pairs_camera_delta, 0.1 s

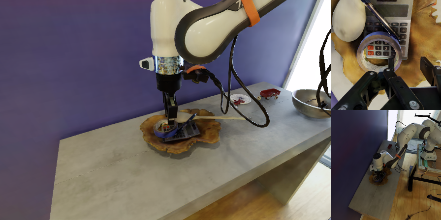R 15 28 553, 4 84 54, 16 53 -84, 46. Camera 442, -4 -84 -54

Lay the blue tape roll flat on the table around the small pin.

position x=-9 y=+16 z=+12 rotation rx=+0.4 ry=+0.0 rz=-0.2
